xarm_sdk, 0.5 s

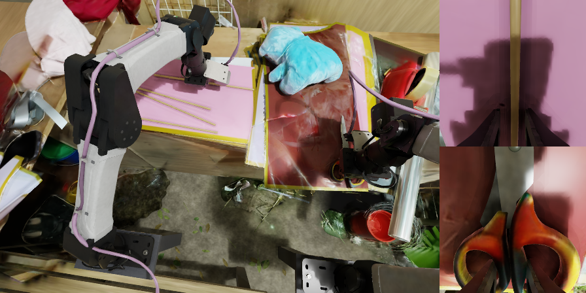R 261 -315 23, -1 -3 -100, -4 -100 3, 22. L 528 130 43, 28 0 -96, -96 7 -27, 20. Camera 87 -12 585, 36 10 -93, 12 -99 -6
right.set_servo_cartesian([260.6, -314.9, 23.3, 178.5, 0.5, -2.4])
right.set_gripper_position(208)
left.set_servo_cartesian([528.3, 130.0, 42.8, -164.0, 1.2, -94.0])
left.set_gripper_position(185)

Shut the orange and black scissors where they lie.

right.set_servo_cartesian([261.1, -312.5, 24.1, 179.3, 0.7, -2.4])
right.set_gripper_position(326)
left.set_servo_cartesian([494.0, 160.9, 93.1, -168.7, 1.2, -99.1])
left.set_gripper_position(236)
